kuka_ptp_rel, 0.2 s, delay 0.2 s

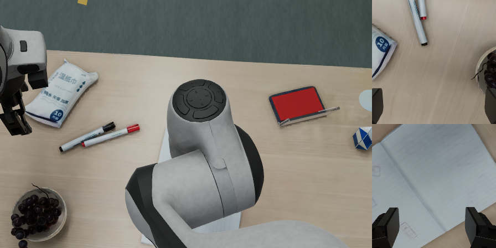R joints 5 -21 35 -154 16 136 109, 313 -3 195, 2 0 -100, -80 60 -2, 55. L joints 8 -25 4 -149 2 125 36, 386 336 260, 0 0 -100, -94 -34 0, 85. Camera 21 -21 1037, 43 6 -90, 13 -99 0

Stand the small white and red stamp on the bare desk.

R: PTP_REL {A1 -1.62, A2 5.13, A3 3.62, A4 2.26, A5 -3.92, A6 2.42, A7 9.38}
R: GRIP(51.0)
